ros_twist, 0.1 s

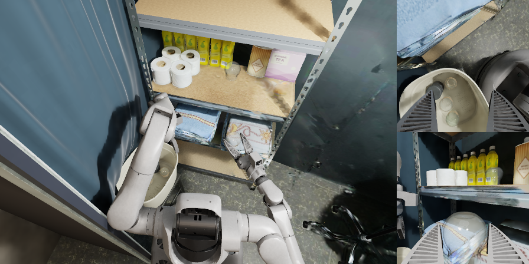R 466 -148 543, 88 48 -4, 48 -88 0, 85. L 497 182 395, -3 -7 -100, -74 -66 7, 105. Camera -182 -8 1538, 56 3 -83, 6 -100 1

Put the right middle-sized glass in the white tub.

right_twist: {linear: {x: 0.008, y: 0.087, z: -0.070}, angular: {x: 0.02, y: -0.01, z: 0.12}}
right_gripper: {position: 0.080}
left_twist: {linear: {x: 0.000, y: 0.000, z: 0.000}, angular: {x: 0.00, y: 0.00, z: 0.00}}
left_gripper: {position: 0.106}
